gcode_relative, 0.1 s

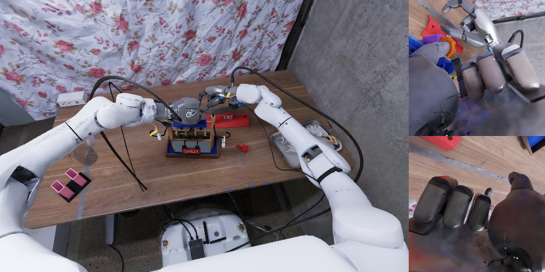R 685 -70 161, -9 55 -83, -99 3 13, 36, tips -47 -133 237, -47 -180 242, -20 -140 138, -1 -142 133, 16 -150 128. L 580 -5 250, 82 -11 -56, -2 -98 17, 0, tips -73 159 205, -77 170 213, -43 153 124, -25 150 119, -9 162 112. Camera 41 38 878, 56 -10 -83, -18 -98 0

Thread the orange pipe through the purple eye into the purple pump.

T1 G91 G1 X0.0 Y0.0 Z0.0 A0.0 B0.0 C0.0 S35.1
T2 G91 G1 X0.1 Y0.2 Z-3.0
